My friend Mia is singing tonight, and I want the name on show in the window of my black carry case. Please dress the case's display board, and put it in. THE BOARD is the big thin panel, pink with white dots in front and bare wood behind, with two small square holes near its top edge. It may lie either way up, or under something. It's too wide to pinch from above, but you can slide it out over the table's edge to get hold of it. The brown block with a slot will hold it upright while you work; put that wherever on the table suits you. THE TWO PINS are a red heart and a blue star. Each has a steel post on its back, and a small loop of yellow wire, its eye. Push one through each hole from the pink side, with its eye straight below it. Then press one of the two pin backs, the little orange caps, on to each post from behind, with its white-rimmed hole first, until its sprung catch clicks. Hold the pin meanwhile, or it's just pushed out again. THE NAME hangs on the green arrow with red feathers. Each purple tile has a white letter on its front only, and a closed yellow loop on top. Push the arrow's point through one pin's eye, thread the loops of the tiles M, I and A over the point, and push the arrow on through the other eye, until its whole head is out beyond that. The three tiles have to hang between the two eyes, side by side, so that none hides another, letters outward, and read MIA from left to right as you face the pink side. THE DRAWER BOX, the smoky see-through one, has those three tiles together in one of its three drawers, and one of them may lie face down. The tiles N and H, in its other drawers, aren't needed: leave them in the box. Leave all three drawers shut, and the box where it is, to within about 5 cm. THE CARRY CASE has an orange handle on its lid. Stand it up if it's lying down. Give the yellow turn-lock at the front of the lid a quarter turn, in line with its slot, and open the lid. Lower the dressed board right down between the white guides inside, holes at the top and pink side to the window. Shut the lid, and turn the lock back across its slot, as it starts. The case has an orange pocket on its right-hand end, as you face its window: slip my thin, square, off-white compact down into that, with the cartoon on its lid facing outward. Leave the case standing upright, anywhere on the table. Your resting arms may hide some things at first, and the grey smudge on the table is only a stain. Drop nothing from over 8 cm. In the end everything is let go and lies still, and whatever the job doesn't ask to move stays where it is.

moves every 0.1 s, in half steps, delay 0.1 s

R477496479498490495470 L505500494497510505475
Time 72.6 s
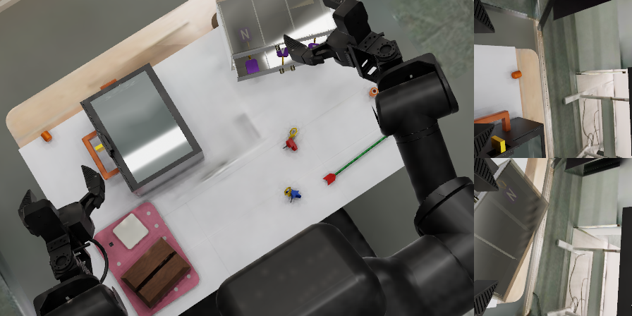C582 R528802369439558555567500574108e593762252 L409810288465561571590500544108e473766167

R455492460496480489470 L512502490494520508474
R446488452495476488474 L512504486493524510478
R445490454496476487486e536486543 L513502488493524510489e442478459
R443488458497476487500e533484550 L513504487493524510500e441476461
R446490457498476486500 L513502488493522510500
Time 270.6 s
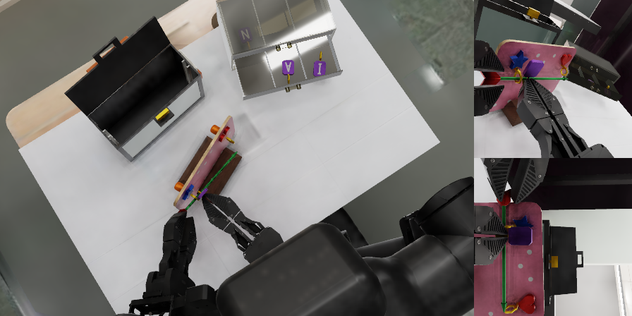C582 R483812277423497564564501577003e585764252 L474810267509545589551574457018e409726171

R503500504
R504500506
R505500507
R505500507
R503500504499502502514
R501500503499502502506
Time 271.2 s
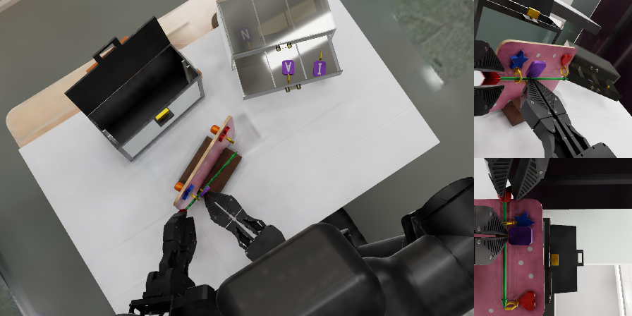C582 R484812278423497564564501577004e586764252 L474810267509545589551574457018e409726171

hold
hold
hold
hold
R506500496
R513504493
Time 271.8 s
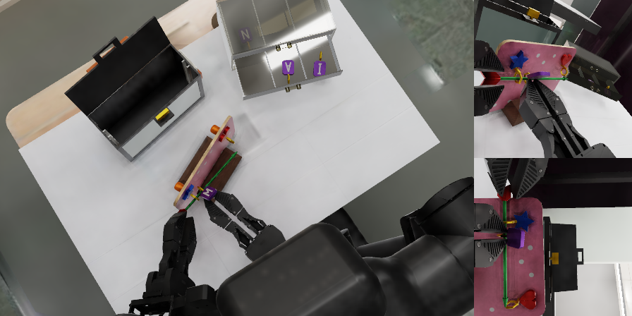C582 R484812278424497564564501576008e586764252 L474810267509545589551574457018e409726171

R515510492499500497500
R515514492498498495500
R512524495493498487500e526496511
R506534496489500481500e534492513
R499528493488498480500
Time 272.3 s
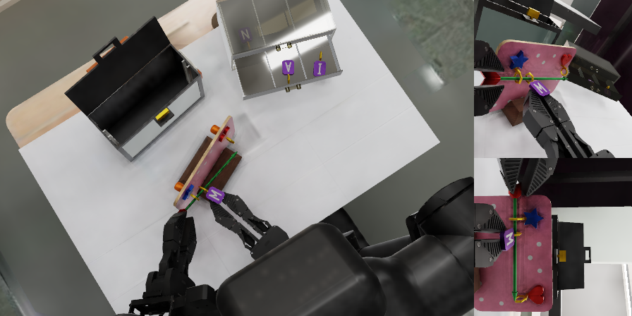C582 R487816278424503565565500576008e589763253 L474810267509545589551574457018e409726171

R498526495488500480500
R501526498489500481500
R498524499488500483500
R500522500488500483500
R500518500490500484500
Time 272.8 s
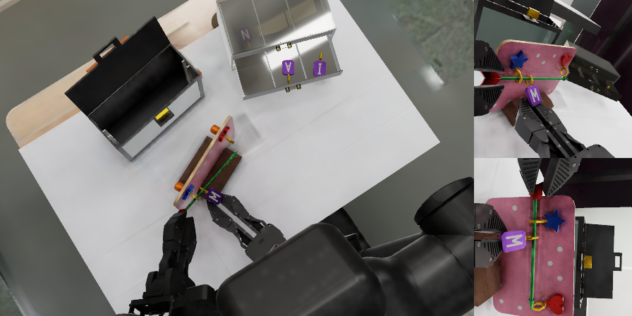C582 R486823277426523563564496577008e595762255 L474810267509545589551574457018e409726171

R513510493494500490500
R523502485
R525504486
R521502486
R517500488
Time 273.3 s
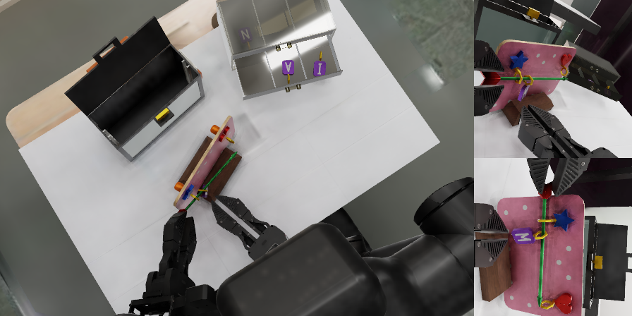C582 R489825276428530562564495577008e599760255 L474810267509545589551574457018e409726171

R518500487
R517500488
R517500488
R515500488
R513500488
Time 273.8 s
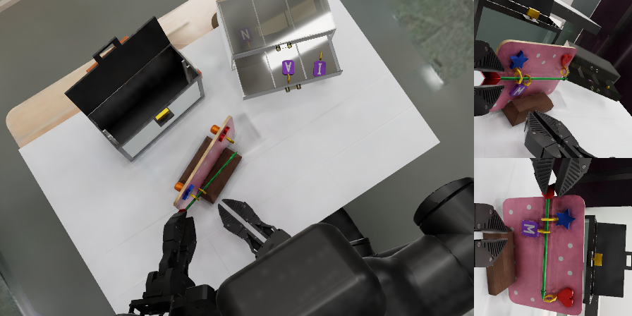C582 R492825274428530562564495577008e602759255 L474810267509545589551574457018e409726171

R508500493
R504500496
R502500496
R502502496
R502502496
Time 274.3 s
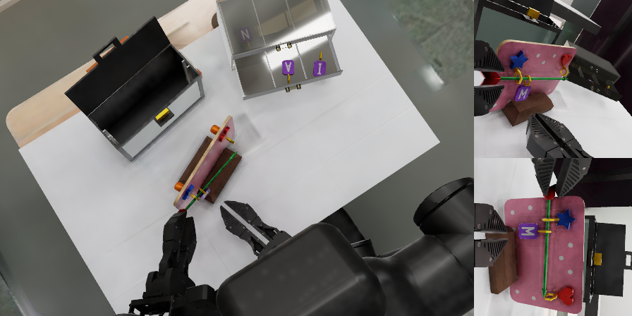C582 R493824273427530562564495577008e602759255 L474810267509545589551574457018e409726171

R502502496
R502502496
R502502496
R502500496
hold
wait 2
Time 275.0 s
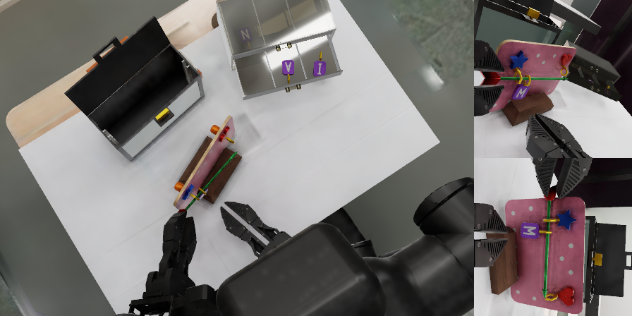C582 R493825273427530562564496577008e603759255 L474810267509545589551574457018e409726171

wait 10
R520496523489508495522
R539490547479514492522
R533486546483512494516
R533484546483514494506
R539484551479518494500
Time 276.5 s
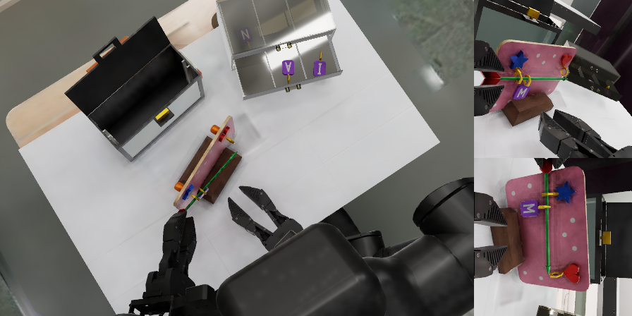C582 R500823280435541563570501572028e610755259 L474810267509545589551574457018e409726171

R533484546485514495500
R533484546485512495500
R539486551479516494500e534472517
R533484550485514495500e527478514
R532484548485514495500
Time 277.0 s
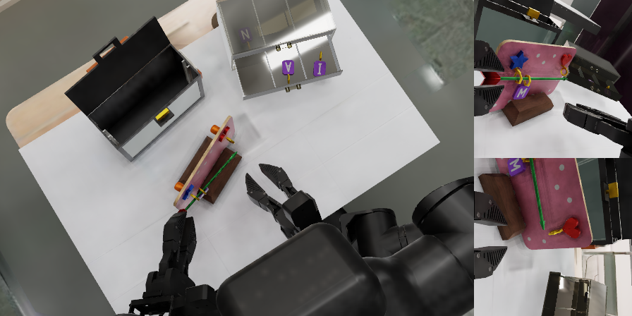C582 R509821292446556563579507561029e618749265 L474810267509545589551574457018e409726171

R541486552479516492500
R531482549485514495500
R529482548487514495500
R537484555480516495500
R529482553487514495500
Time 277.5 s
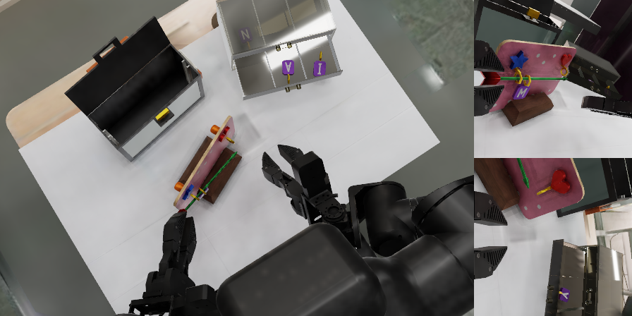C582 R519819302459570558587511548029e623742272 L474810267509545589551574457018e409726171

R528480555487514495500
R536484552479516494500
R530478556488514494500
R527480558488514494500e508476524
R531486558480516495500e506472528
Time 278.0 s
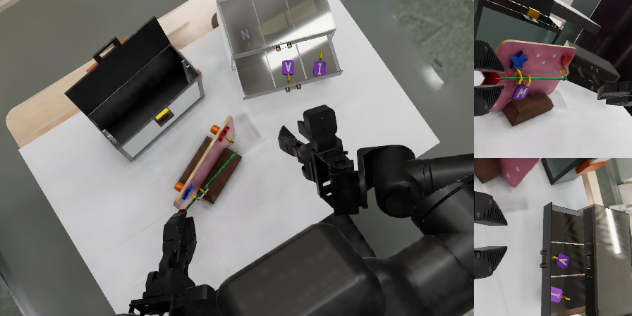C582 R528816313471582550593512534029e626735281 L474810267509545589551574457018e409726171

R527482558487514495500
R525486557488514494500
R526490563481516493500
R521488565488514494500
R517488569488514494500
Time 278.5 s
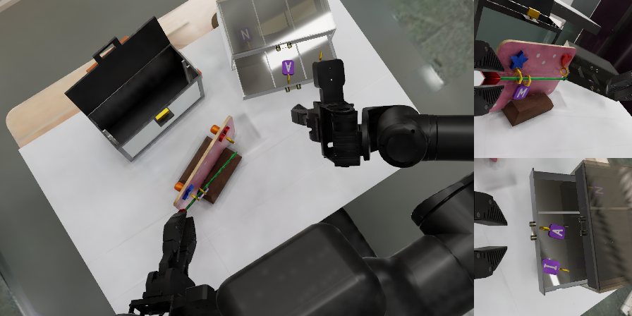C582 R535814325482591538597511520029e625729289 L474810267509545589551574457018e409726171

R519496568480518495500
R515490568488516496500
R513492567488514494500
R512500560483514494500
R507494566487516495500
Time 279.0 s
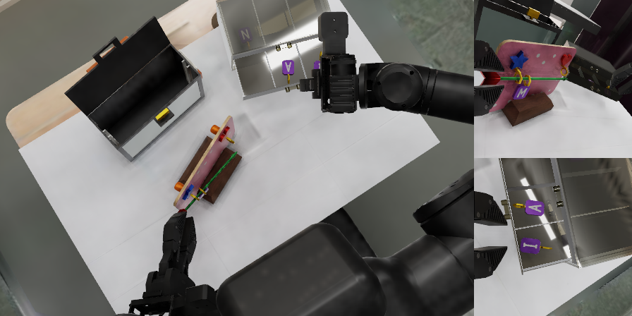C582 R541814338493597524600506507029e621729295 L474810267509545589551574457018e409726171

R502494541494510499500
R499496533496508500500
R502500528492506498500
R502498532492508498500
R501498525494506499500
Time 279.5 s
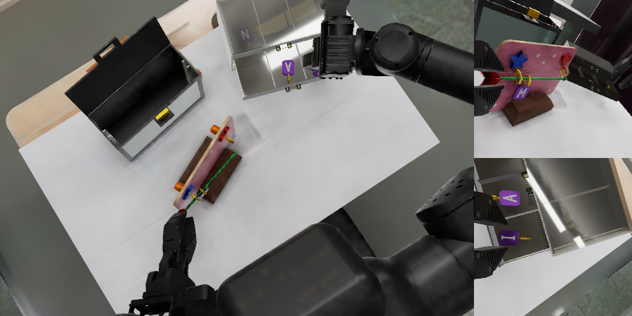C582 R543814348498599517600503498029e615730299 L474810267509545589551574457018e409726171

R499500520494506499500
R500500518494504499500
R498500517496504500500
R500500518496504500500
R498500513496504500500e489488517
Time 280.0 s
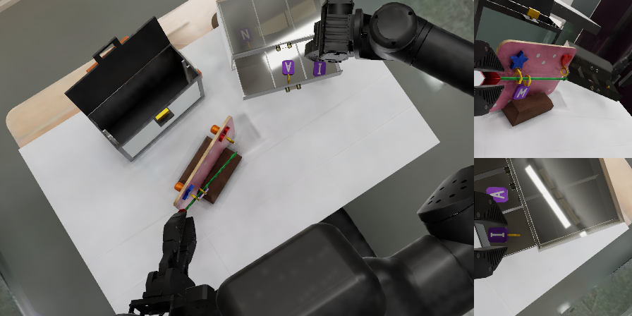C582 R544814352500599512600501494029e612731302 L474810267509545589551574457018e409726171

R497498510e495488513
R500496509
R500498504
hold
hold
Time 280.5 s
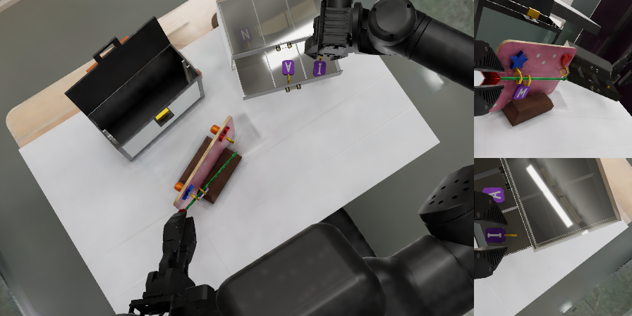C582 R543814354500599510600501493029e610730303 L474810267509545589551574457018e409726171

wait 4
R496512503500500500482
R496524503500498500482
R494528499500496500486
R496526498500496500494
R496522500
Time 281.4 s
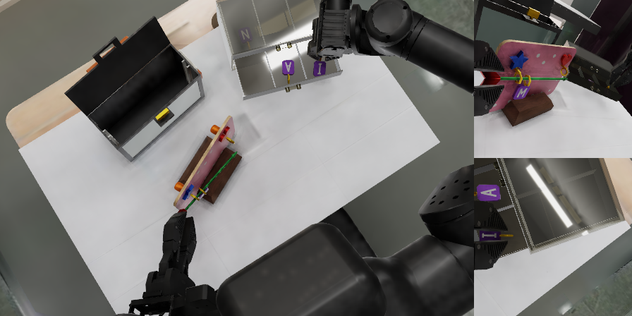C582 R543818354500599511600501494012e609731303 L474810267509545589551574457018e409726171

R498518499
R498514499
R498512499
R496508498500498500489
R496504498500498500489
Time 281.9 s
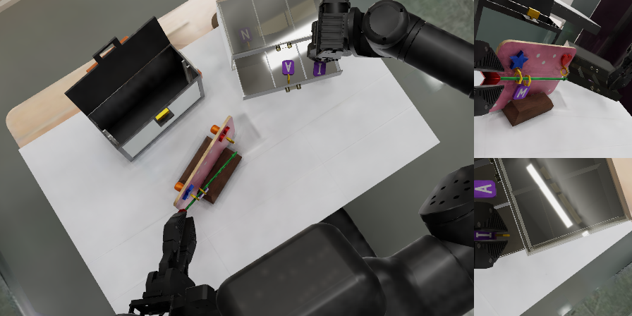C582 R543822355500599511600501495009e608732303 L474810267509545589551574457018e409726171

R496502498500500500494
hold
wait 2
R496476498
R496450498
R500434504
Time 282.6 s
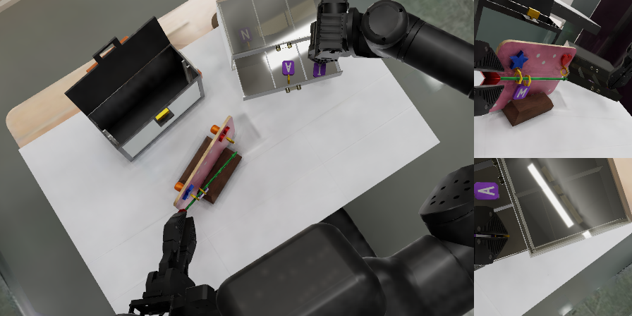C582 R543820354500600510600500495003e608732303 L474810267509545589551574457018e409726171

R502434505e520464514
R500460504e512474513
R502486505
hold
hold
